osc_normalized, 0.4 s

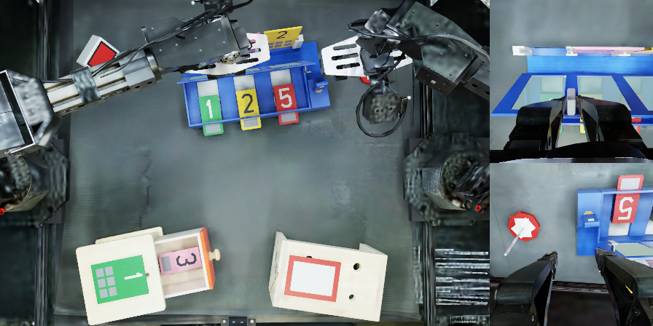R 204 -209 170, 0 -1 -100, -14 99 -1, 41. L 215 25 136, 16 3 -99, 15 -99 0, 10. Camera -1 1 853, 5 -2 -100, 0 -100 2

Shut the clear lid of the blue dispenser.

[0.000, 0.000, 0.000, 0.000, 0.000, 0.000, -0.28, -0.148, -0.021, -0.074, 0.063, -0.383, 0.002, 0.81]
